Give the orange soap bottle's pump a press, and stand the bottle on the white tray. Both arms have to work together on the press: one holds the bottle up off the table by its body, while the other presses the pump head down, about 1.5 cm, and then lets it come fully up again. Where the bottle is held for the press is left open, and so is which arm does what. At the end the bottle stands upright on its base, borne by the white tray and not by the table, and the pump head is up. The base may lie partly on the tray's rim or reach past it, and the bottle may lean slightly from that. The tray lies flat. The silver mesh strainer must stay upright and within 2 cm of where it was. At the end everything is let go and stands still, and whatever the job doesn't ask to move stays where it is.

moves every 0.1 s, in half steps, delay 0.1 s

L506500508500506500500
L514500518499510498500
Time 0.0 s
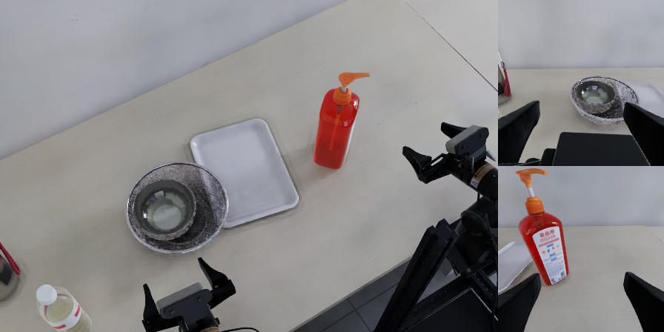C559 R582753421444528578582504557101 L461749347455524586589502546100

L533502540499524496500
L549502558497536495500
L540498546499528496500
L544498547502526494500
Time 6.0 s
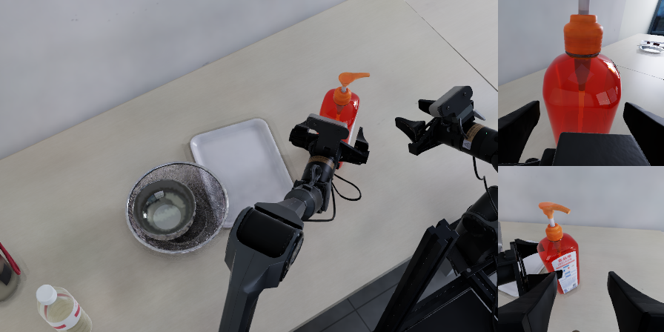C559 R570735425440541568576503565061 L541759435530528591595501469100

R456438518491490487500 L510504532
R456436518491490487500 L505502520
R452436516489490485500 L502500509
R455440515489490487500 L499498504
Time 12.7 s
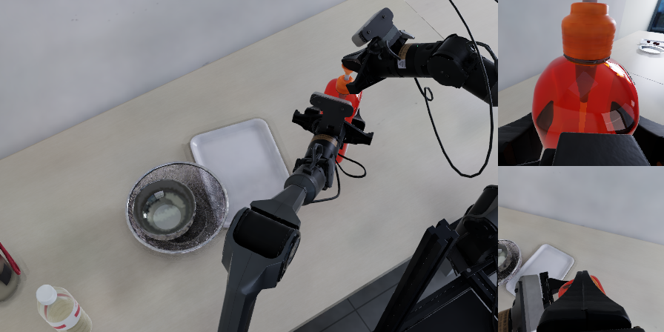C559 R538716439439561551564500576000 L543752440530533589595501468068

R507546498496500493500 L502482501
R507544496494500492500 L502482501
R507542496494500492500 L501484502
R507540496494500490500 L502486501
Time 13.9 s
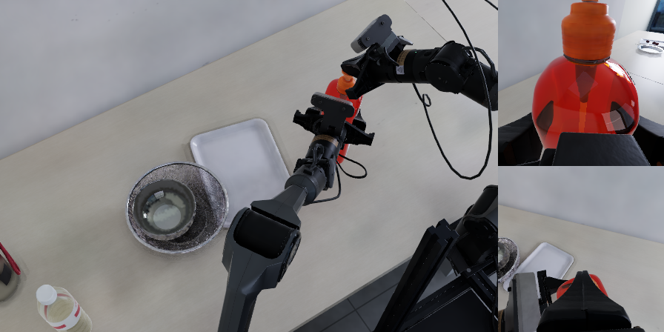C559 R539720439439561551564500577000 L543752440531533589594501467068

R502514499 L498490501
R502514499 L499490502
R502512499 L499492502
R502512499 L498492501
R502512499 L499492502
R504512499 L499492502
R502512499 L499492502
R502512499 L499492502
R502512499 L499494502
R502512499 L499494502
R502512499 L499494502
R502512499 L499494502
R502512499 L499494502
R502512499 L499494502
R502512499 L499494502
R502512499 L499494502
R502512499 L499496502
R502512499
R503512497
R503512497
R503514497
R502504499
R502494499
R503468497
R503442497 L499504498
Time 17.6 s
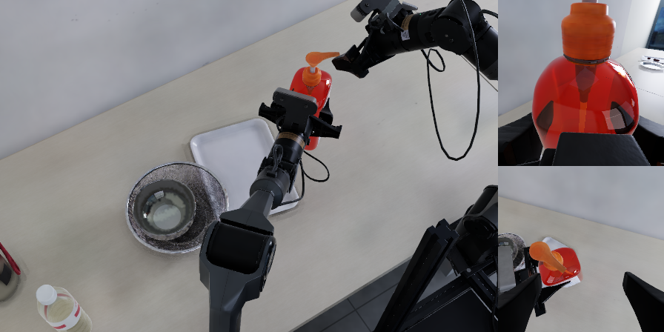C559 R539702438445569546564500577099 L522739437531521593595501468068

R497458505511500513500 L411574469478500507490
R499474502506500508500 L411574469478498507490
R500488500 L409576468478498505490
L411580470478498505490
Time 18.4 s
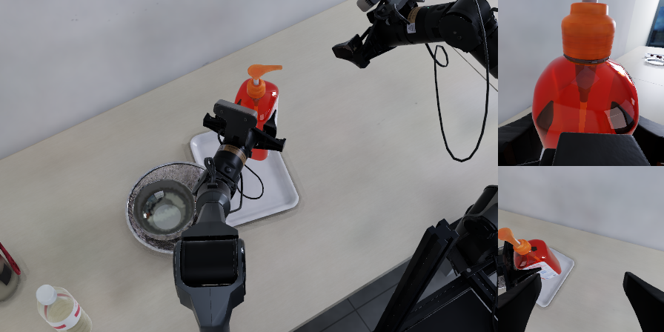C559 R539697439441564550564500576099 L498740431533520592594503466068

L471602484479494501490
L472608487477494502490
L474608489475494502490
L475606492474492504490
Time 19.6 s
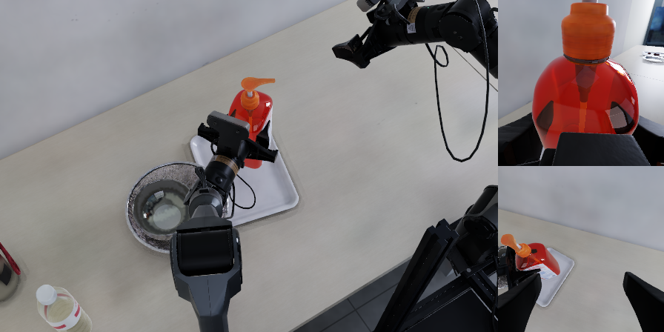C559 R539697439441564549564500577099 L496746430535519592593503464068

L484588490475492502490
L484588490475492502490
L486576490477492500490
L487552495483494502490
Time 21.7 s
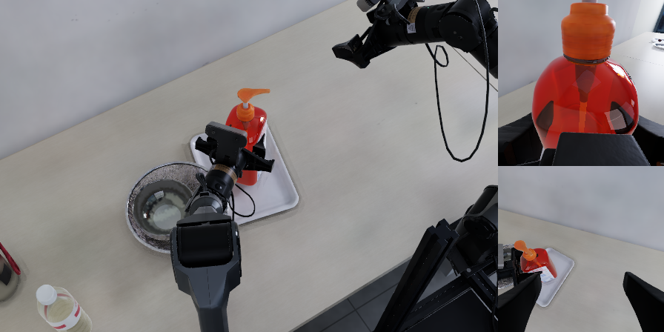C559 R539697439441564549564500577099 L493758428530530591595500468068

L501512498501500498532
L502510499501502498532
L502512499499502498522
L499526496494500500500
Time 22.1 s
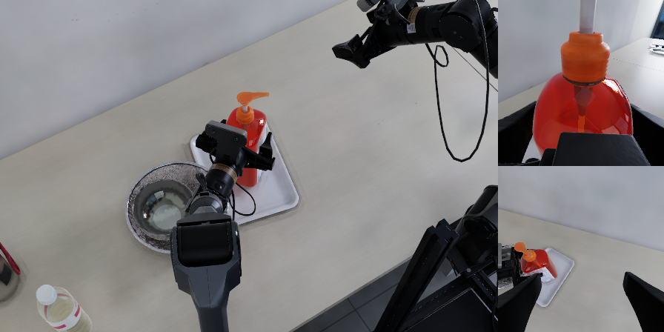C559 R539697439441564549564500577099 L494755429532524592594500467098

L497532495489498501500
L497530495491500504500
L497530495491498502500
L494522482491500502500
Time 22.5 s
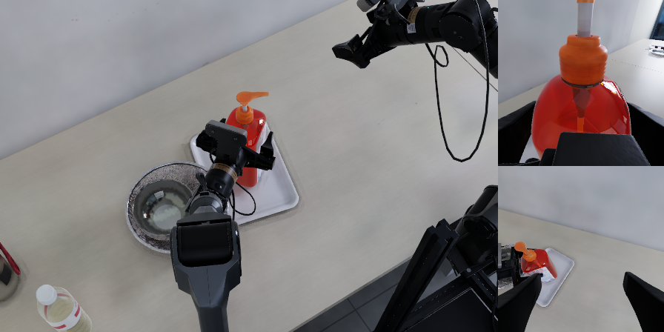C559 R539697439441564549564500577099 L494756429532525592595500467098

L490512468494500500500
L481498447
L477480430
L482472435
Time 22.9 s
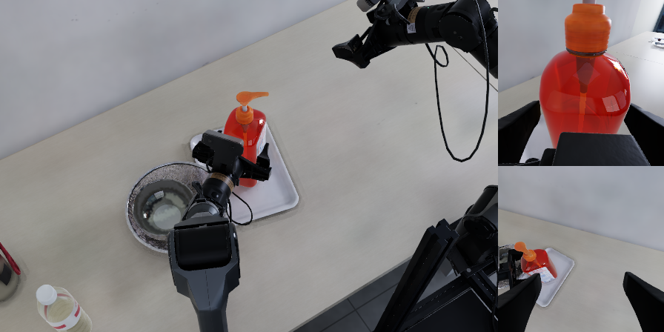C559 R539697439441564549564500577099 L490759421530531590595500469098

L484468434
L486468436504502499500
L487472439
L490476450
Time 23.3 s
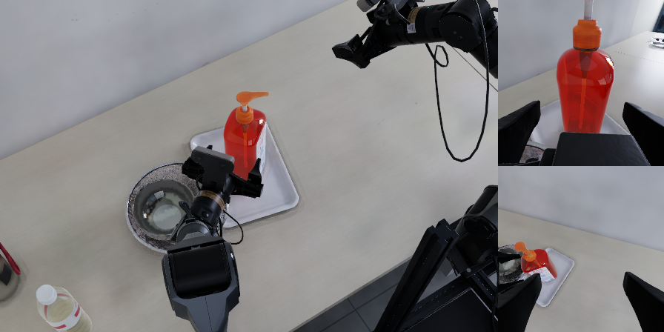C559 R539697439441564549564500577099 L487756412529530591595500469098

L493478457505504497500
L495480464505504497500
L497480470
L500482475
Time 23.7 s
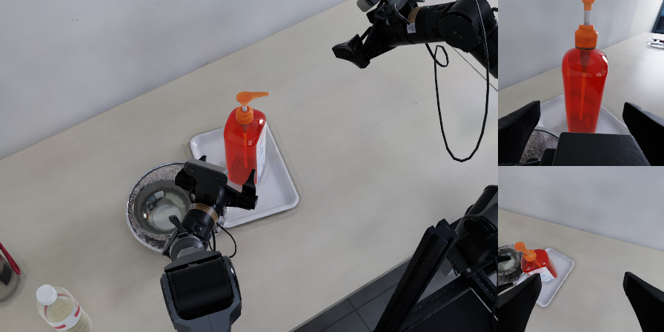C559 R539697439441564549564500577099 L485754405530530591595500469098

L501484480
L501486480
L501486482
L501484482
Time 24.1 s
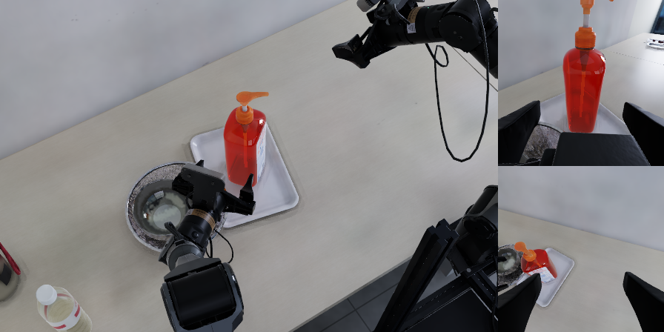C559 R539697439441564549564500577099 L484753402530529591595500469098

L502486486
L504488491
L506490493
L505490495
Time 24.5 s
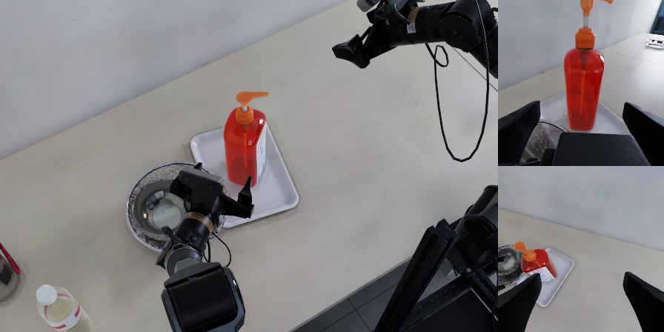C559 R539697439441564549564500577099 L483753400530529591595500468098

L505488497
L507488498
L505492497
L502496499
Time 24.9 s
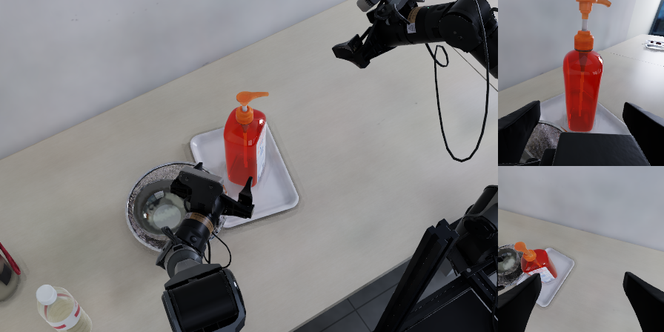C559 R539697439441564549564500577099 L484752400531528591595500468098

hold
hold
hold
hold
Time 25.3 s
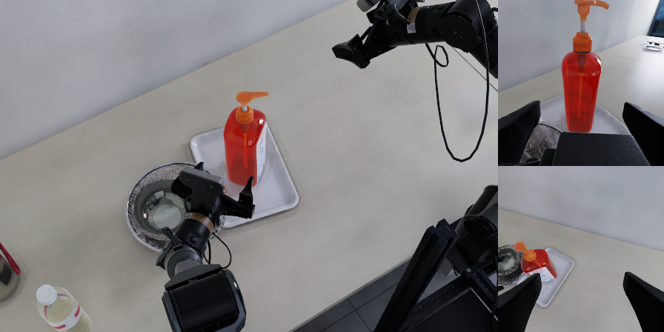C559 R539697439441564549564500577099 L484752400531528591595500467098

hold
hold
hold
hold
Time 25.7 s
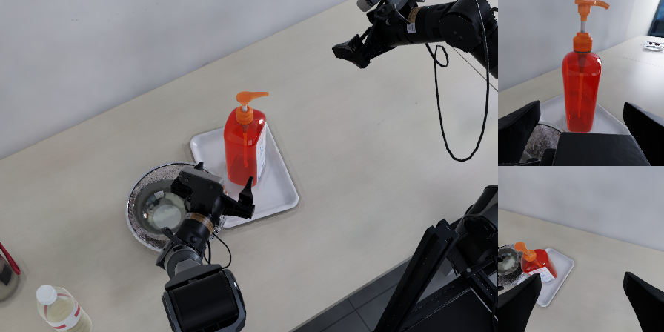C559 R539697439441564549564500577099 L484752400531528591595500468098

hold
hold
hold
hold
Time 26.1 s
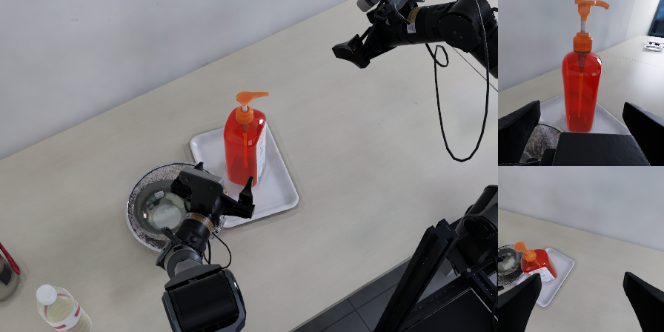C559 R539697439441564549564500577099 L484752400531528591595500468098

hold
hold
hold
hold
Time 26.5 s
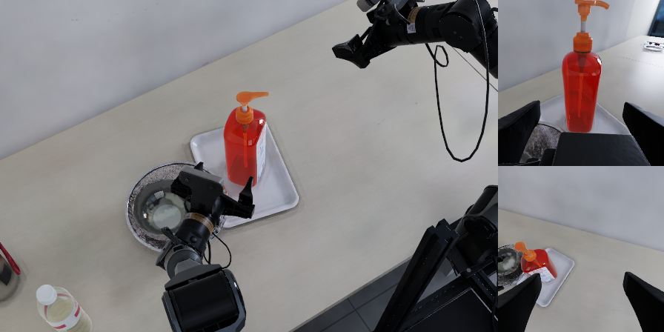C559 R539697439441564549564500577099 L484752400531528591595500468098

done
